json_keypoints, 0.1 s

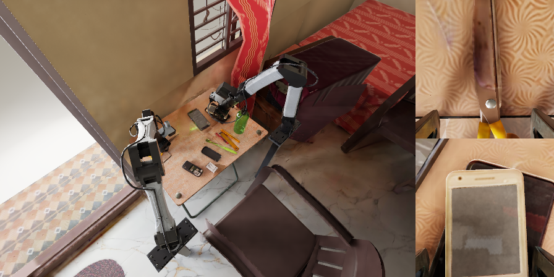R 347 -218 29, 48 18 -86, 34 -94 0, 77. L 396 151 17, 4 -17 -98, -100 -6 -3, 67. Camera -152 353 946, 38 -37 -85, -70 -71 0
{"right": {"points": [288.8, -238.7, 132.3, 329.8, -172.0, 29.2, 363.3, -263.3, 29.3]}, "left": {"points": [391.5, 171.6, 135.1, 352.3, 148.8, 15.8, 439.2, 153.8, 18.1]}}

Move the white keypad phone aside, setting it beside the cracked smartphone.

{"right": {"points": [289.0, -239.9, 130.9, 328.7, -172.6, 27.6, 362.8, -263.6, 27.2]}, "left": {"points": [390.4, 170.2, 129.9, 349.1, 147.6, 11.4, 435.3, 152.6, 11.9]}}
